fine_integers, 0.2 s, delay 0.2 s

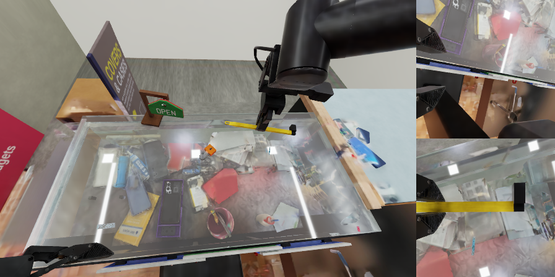R 462 -221 215, -3 -9 -100, -96 27 0, 15. L 96 209 258, -3 -64 -77, -98 -13 15, 49. Camera 164 26 656, 50 -10 -86, -8 -99 7
46223,-22069,21466,18493,-24476,826,1507,9599,20947,25807,19497,-16066,5476,4916

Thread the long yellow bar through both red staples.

43798,-20235,22108,14372,-26671,1247,0,11140,19296,25963,20074,-12574,4973,5032
